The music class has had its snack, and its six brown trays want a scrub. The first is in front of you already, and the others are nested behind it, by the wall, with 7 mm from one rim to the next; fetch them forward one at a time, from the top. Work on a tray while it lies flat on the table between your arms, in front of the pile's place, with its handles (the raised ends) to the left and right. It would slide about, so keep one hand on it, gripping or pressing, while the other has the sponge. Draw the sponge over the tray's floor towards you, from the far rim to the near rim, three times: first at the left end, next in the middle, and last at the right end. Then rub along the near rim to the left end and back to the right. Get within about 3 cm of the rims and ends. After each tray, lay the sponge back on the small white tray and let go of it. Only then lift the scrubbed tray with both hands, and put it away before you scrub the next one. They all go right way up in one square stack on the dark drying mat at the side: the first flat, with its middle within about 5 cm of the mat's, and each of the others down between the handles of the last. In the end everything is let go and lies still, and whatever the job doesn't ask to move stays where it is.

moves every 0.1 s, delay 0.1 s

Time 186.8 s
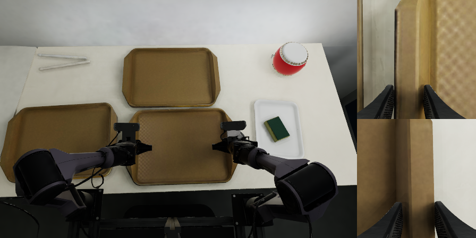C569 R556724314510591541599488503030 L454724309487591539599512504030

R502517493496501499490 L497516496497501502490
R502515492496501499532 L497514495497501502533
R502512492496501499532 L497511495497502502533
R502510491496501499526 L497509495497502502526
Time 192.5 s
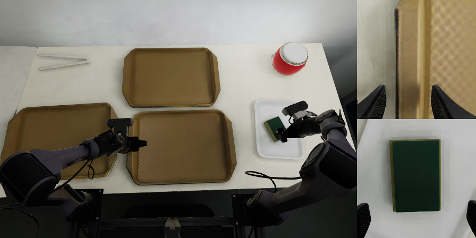C569 R610715323490597521593501537090 L455725309509596526599490503047

R501538499500499500494 L500511500
R500543500 L498508499
R499529500 L497505498
R499515500 L497505498
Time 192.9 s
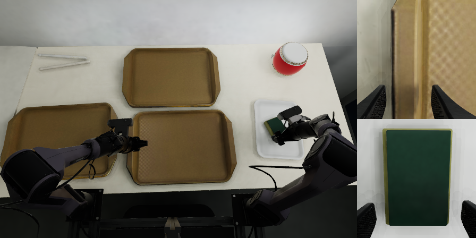C569 R610727323489597520592502539084 L455726310510596527599489503047

R499505500 L497505498
R499502500 L497505498
R498503499 L498503498
R498503499 L499502498
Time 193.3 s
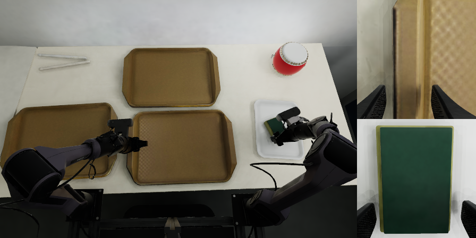C569 R611727323490597521592501539084 L455727309509596526599490503047

R498502499
hold
R499500500500501500460 L500500500500500500460
R500500500501501500460 L500500500500500500460
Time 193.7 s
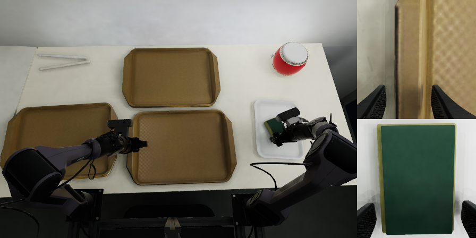C569 R610728323490597521593502538069 L454727309509596526599490504031

R500500500501501500460 L500500500500500500469
R500500500500500500460 L500500500500500500474
R500499500500500500460 L500500500500500500474
R500499500500500500460 L500500500500500500474
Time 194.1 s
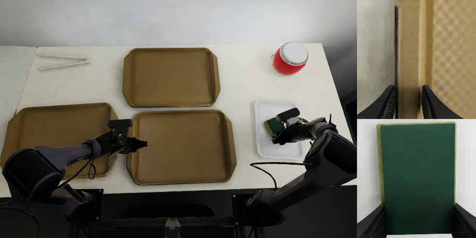C569 R610728323490597522593501537056 L454727309509596526599490504027

R499485500500499500490 L500502500
R498472500 L500503500
R485472501500494500490 L500503500
R472478503500490500490 L500503500
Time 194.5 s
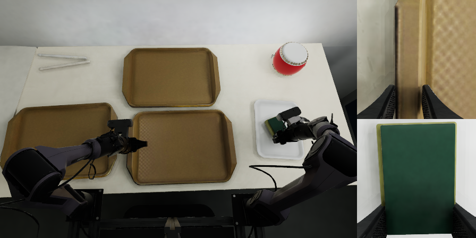C569 R609723322490597522593502537056 L454727309509596526599490503027

R462486504500488500490 L500503499
R457491501499487500490 L500503499
R456493500499488500490 L500502499
R457494500499488500490 L500502499
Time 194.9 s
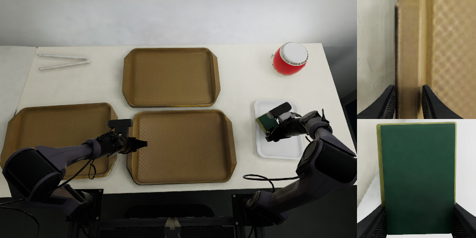C569 R596720325487597520586501550056 L454727309509596526599490503027

R458493500500488500490 L500502499
R458493501500489500490 L500503499
R458493501500489500490 L500502499
R458494501500489500490 L500502499
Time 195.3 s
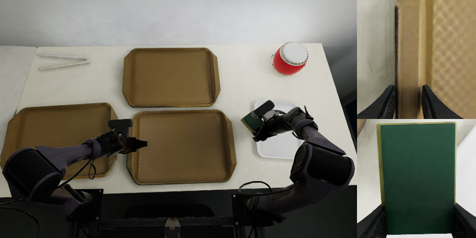C569 R581718326484597518579502561056 L454727309509596526599490503027

R458495501500489499490 L500502499
R458496501500488499490 L500502499
R459497501500489499490 L500502499
R459497502500489499490 L500502499
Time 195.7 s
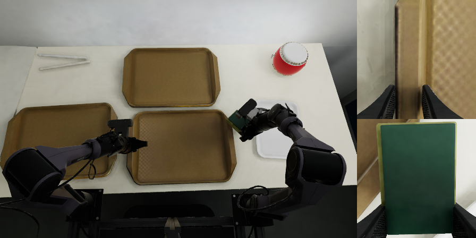C569 R567718326481597515570502571056 L454727309509596526599490503027

R459496504501489500490 L500502499
R459496506501489500490 L500502499
R459497506501489500490 L500502499
R459498506501489500490 L499502499
